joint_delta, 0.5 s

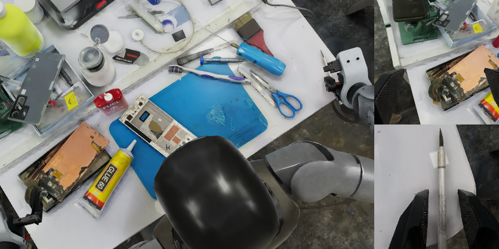R joints 49 -52 -25 -6 62 24 10, 103 -391 12, 57 -16 -81, -29 -96 -1, 27. L joints 0 48 51 -39 -2 80 -79, 233 285 174, 76 -28 -59, -34 -94 2, 82. Camera 36 41 1007, 15 -10 -98, -55 -83 0

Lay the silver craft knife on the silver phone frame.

R496500500500499501499473
